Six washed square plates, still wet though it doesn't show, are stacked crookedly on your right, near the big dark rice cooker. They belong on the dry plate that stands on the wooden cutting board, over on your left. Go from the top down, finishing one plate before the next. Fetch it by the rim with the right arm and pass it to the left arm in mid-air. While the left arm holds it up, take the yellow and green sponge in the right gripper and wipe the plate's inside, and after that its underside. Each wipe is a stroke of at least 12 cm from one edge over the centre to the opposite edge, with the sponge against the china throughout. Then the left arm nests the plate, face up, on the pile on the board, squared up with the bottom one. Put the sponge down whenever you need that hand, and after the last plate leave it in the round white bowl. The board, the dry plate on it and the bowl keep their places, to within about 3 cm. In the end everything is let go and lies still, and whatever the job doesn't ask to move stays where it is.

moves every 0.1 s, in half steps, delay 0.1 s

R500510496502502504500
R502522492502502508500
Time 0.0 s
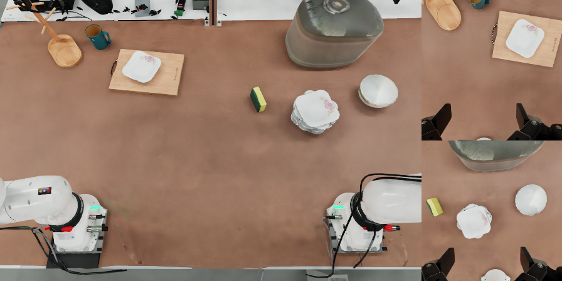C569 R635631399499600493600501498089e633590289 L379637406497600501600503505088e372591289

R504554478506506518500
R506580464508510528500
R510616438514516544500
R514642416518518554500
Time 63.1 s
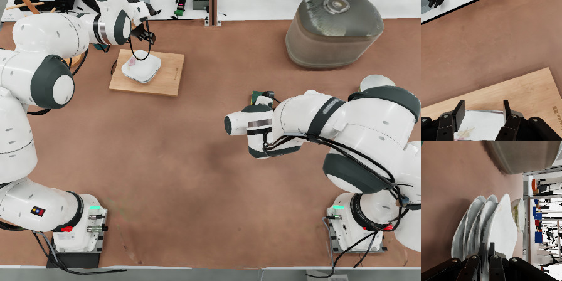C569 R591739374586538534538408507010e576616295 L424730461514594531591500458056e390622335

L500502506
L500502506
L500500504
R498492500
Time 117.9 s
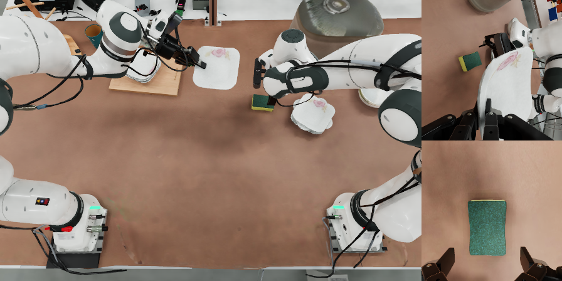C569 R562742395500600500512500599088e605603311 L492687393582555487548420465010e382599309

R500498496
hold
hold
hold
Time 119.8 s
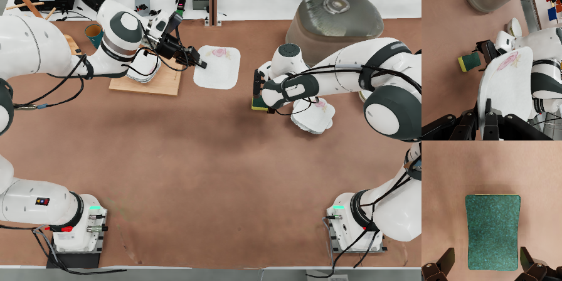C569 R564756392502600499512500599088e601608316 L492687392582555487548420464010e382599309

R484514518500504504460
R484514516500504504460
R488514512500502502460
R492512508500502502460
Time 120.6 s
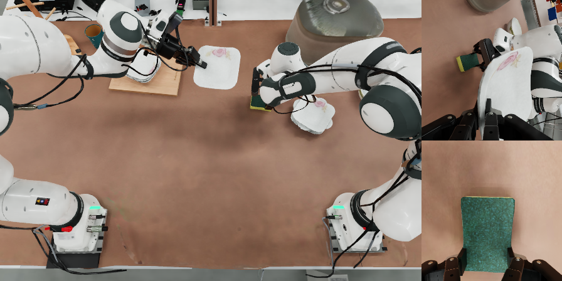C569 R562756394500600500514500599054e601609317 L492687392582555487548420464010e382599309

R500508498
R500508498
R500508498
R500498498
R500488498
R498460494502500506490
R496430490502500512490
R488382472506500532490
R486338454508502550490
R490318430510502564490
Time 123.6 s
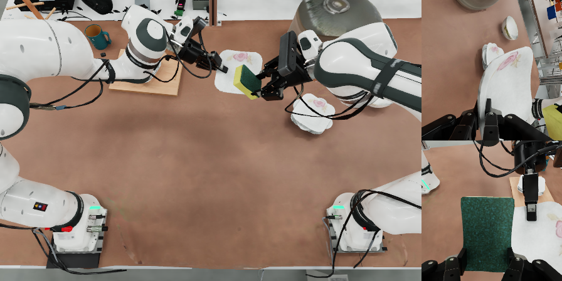C569 R531670361428569511515500599053e635591255 L511687388582556487548420464010e388602313

R504498490 L506498508
R506498490 L502500506
R506498492
R508496496
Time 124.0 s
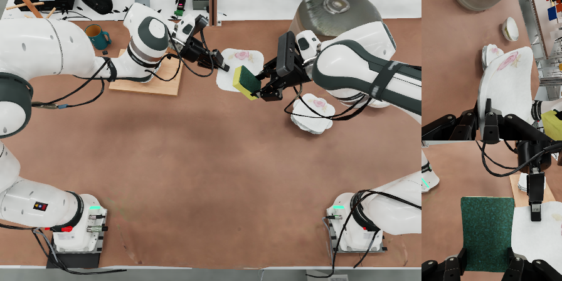C569 R530671360430571511516500599053e635591256 L512687389582556487548420464010e389603314

R508496498
R508494498 L500498496
R506494496 L500498494
R504496494 L500500496
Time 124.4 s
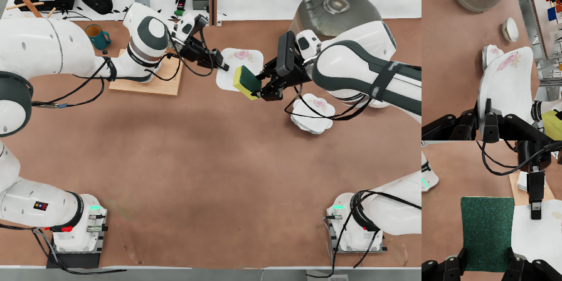C569 R531671360430571511516500599053e636591256 L512687390582555487548420465010e388603315

R502496492
R502498492
R504500494
R504504494
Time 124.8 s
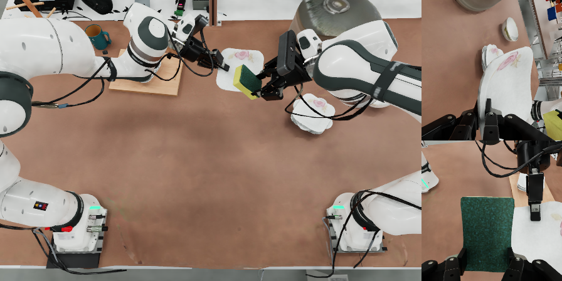C569 R531669360430571512516500599053e636591255 L512687390582555487548420465010e388603315

R504506496
R504506496
R504504496
R504502498
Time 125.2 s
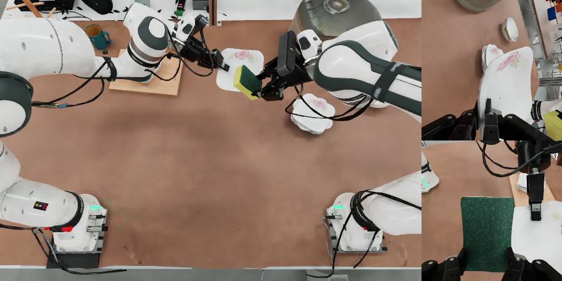C569 R531670360430571511516500599053e636591255 L512687390582555487548420465010e388603315

R492506506
R480512514 L496500498
R460522526
R438534540
R426546548
R418556554
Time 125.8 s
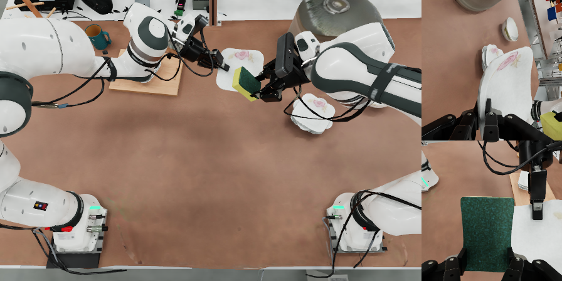C569 R530672360431572511516500599053e635591257 L512687390582555487548420465010e388603315

R426554550
R436548546
R450544538500498506490
R460540532502498508490
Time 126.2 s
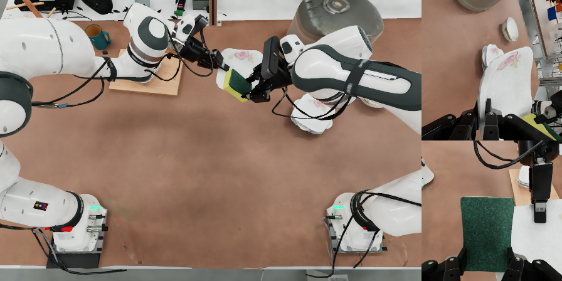C569 R524679363433573511516501599053e631589265 L512687390582555487548420465010e388603315

R466528526502500508490
R470522524502500506490 L502494498
R476518530 L504490496
R478518538 L506490496
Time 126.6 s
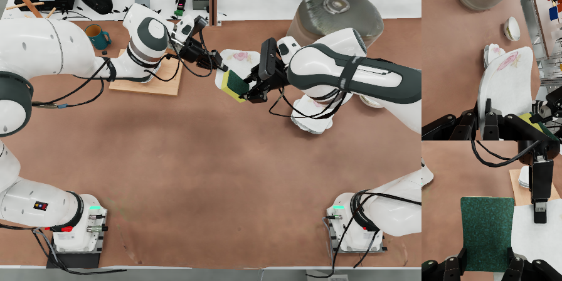C569 R522681364431572510516501599053e629589268 L511688390582556487549420465010e388603315

R486520552 L506490496
R492522568 L506494496498500498490
R502524586 L506496496488494500490
R508526598 L504498496480490502490
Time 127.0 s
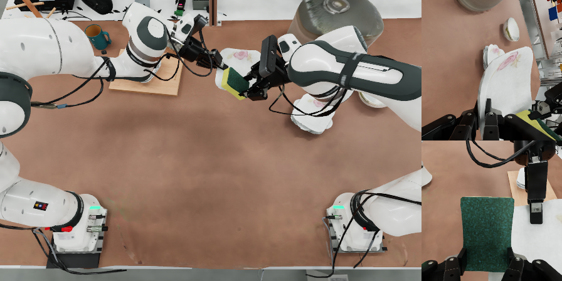C569 R523680368431571511516500599053e628589270 L511687390582556487549420465010e388603314

R512528614 L504500498470482504490
R515532626 L504498498462476504490
R513534634 L504498498458474506490
R509536638 L504498498454472506490
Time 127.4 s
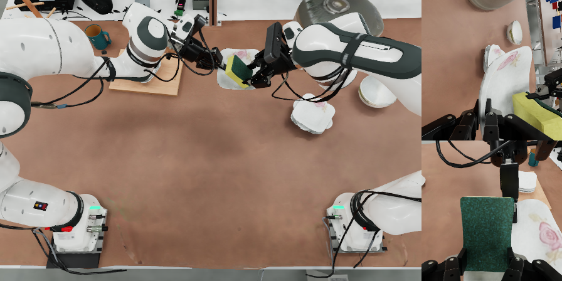C569 R526679379430570512518501598053e627589276 L511687389582556487553418480011e388603314

R497530634 L502500502456472506490
R487518630 L500502506456472506490
R483522620 L500502506464476504490
R480524610 L500502506470480504490
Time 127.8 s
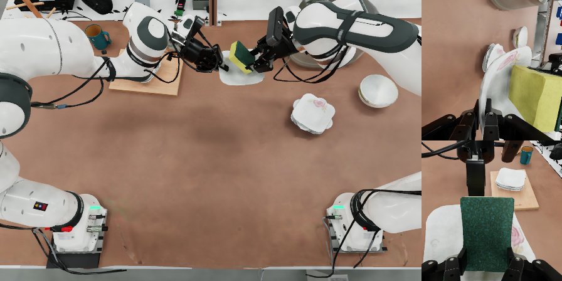C569 R529680395431571511517501599053e623591288 L511687389582556487557419509011e389603314

R484526602 L504502502480488500490
R488528594 L506500500488494500490
R492528586 L506500500494498498490
R494528580 L506500500
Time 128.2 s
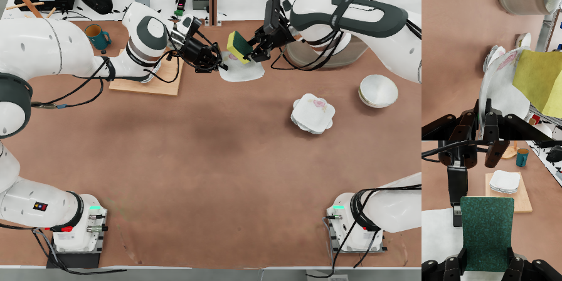C569 R528680403430571511516500599053e621593295 L511687389582556487558420517011e389603314

R496510576 L506498500
R496490570 L504498504
R498484554 L504498506
R502484536 L502500508
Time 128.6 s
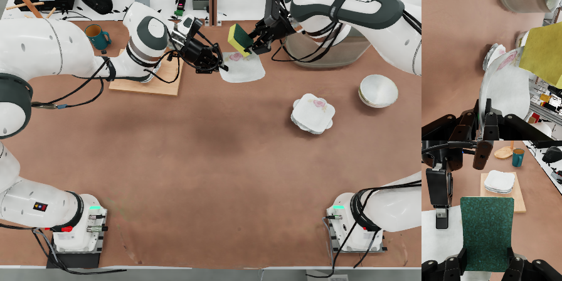C569 R529677411431571512516499599053e620594299 L512687389582556486558420517011e389603314

R516474512 L502502506490494498490
R530462494 L502504504482490496490
R552432474 L502504502458478494490
R570410458 L502504502436470490490
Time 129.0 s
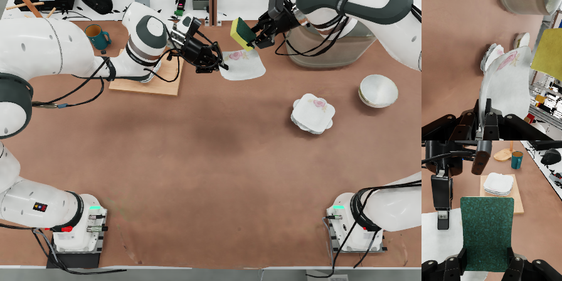C569 R532671411430571511515500599053e622593296 L512686389584553486555421527011e389603314

R576406440 L502508502410458488490
R574412430 L500514504392452486490
R548442420 L496520506378452485490
R524470416 L496520506370454485490
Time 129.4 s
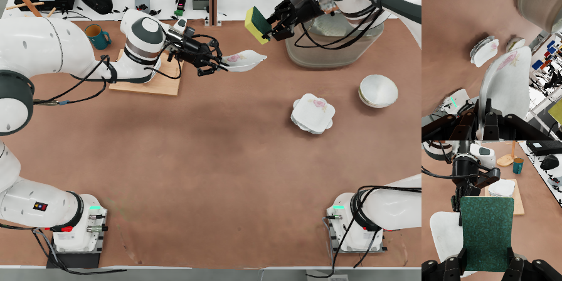C569 R542655402430570511515500599053e627590283 L513684389591538483537444574011e388604317

R486510410 L496518504366462485490
R460538406 L498516504362468483490
R436554402 L500512502360474483490
R422558404 L502512500358480483490
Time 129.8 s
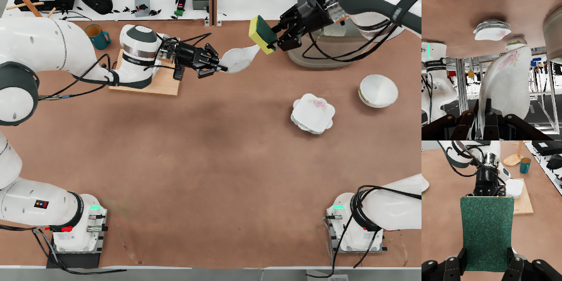C569 R540656387431572509514501599053e631589272 L512684389597518482517507598011e386608323

R418556404 L502510500358488483490
R420550406502506506490 L502508498356496483490
R426548412502506506490 L500508498356504483490
R430546418502506506490 L500506502356510483490
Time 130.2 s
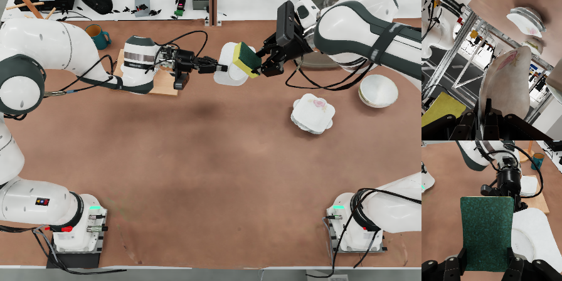C569 R529663373432573509514501599053e631589266 L512685389598500481515564575011e384613329

R440544434502506506490 L502502504358516481490
R448544450502506506490 L504500508358522479490
R460540474500506506490 L504498510372524479490
R470536492500504506490 L504498510386524480490
